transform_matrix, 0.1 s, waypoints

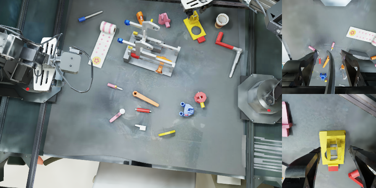R 335 -164 59, 0 1 -100, 48 -87 -1, 51. L -28 282 242, 1 -22 -98, 100 1 1, 49. Camera -196 22 919, 19 1 -98, 9 -100 1
right matrix: 0.875 0.485 0.002 0.335 0.485 -0.875 0.009 -0.164 0.006 -0.008 -1.000 0.059; gripper: 0.051
left matrix: -0.007 1.000 0.007 -0.028 0.975 0.008 -0.222 0.282 -0.222 0.006 -0.975 0.242; gripper: 0.049

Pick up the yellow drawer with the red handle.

right matrix: 0.874 0.485 -0.003 0.331 0.485 -0.874 0.005 -0.165 0.000 -0.006 -1.000 0.048; gripper: 0.052
left matrix: -0.012 1.000 0.005 -0.028 0.975 0.012 -0.223 0.279 -0.223 0.002 -0.975 0.244
